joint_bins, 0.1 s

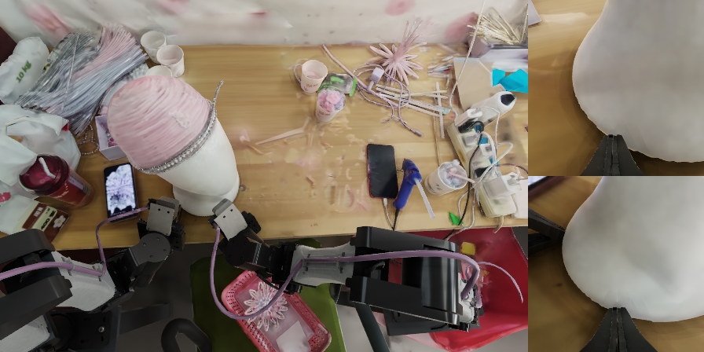R joints 74 130 59 39 30 17, 223 70 14, 69 57 -45, 64 -77 0, 0. L joints -59 110 15 59 -34 -22, 248 174 13, 83 -28 -48, -32 -95 -1, 0. Camera 57 0 723, 35 -6 -94, -7 -100 4

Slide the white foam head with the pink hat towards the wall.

124 128 127 129 124 126 0 131 131 134 127 130 130 0
